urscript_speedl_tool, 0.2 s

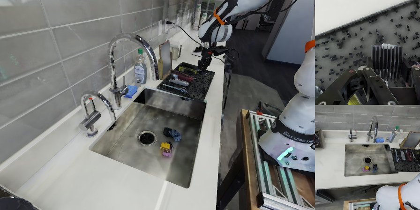R 335 437 981, 0 100 -2, -72 -1 -69, 45. Camera 688, 3 60 80, 100 -5 0

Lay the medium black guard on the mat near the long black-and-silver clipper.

speedl(in_tool([-0.023, -0.101, 0.000, 0.00, -0.02, -0.20]), a=5)
rq_move(242)
